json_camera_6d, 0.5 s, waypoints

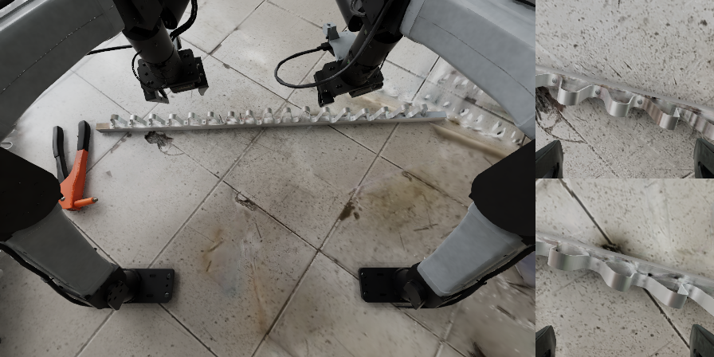R 159 -186 497, -4 15 99, 95 -30 9, 77. L -191 -192 493, -7 14 99, 96 -27 10, 77. Camera 547, -1 -30 -95
{"right": {"position": [0.159, -0.186, 0.497], "rotation": [-0.309, -0.941, 0.135, 0.950, -0.300, 0.087], "gripper": 0.077}, "left": {"position": [-0.191, -0.192, 0.493], "rotation": [-0.277, -0.954, 0.112, 0.958, -0.267, 0.103], "gripper": 0.077}}

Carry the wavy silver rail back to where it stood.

{"right": {"position": [0.150, -0.192, 0.519], "rotation": [-0.959, -0.155, -0.239, 0.077, -0.949, 0.306], "gripper": 0.078}, "left": {"position": [-0.208, -0.188, 0.524], "rotation": [-0.956, -0.160, -0.244, 0.083, -0.951, 0.299], "gripper": 0.078}}
